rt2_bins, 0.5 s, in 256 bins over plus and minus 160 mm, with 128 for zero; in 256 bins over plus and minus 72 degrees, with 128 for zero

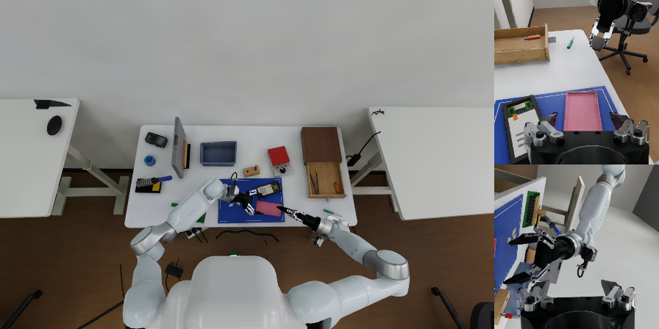R 393 -220 170, 41 90 11, -26 0 97, 82. L 434 -158 52, -14 -80 -58, -99 17 0, 78. Camera 77 -47 1375, 40 -2 -91, -3 -100 2

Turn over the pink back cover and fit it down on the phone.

0 128 128 128 128 128 128 0 128 124 108 128 128 128 14
